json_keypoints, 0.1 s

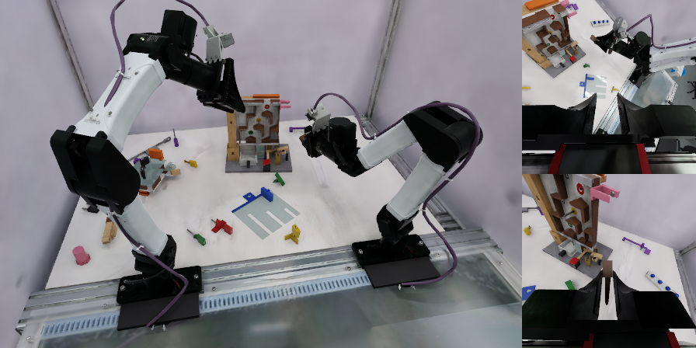R 365 -165 151, 95 26 -14, 29 -94 18, 19. L 231 76 367, 31 -79 -53, -75 -55 37, 40. Camera -472 137 727, 76 -14 -63, -17 -98 0
{"right": {"points": [250.8, -196.3, 168.1, 359.7, -146.4, 147.1, 370.9, -183.1, 154.3]}, "left": {"points": [193.2, 171.0, 430.8, 208.4, 59.9, 378.6, 253.2, 92.6, 356.3]}}

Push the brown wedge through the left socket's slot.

{"right": {"points": [233.4, -190.7, 184.9, 336.7, -129.1, 178.6, 345.3, -146.1, 184.8]}, "left": {"points": [191.7, 159.1, 433.1, 191.9, 45.8, 383.5, 238.8, 73.1, 357.7]}}
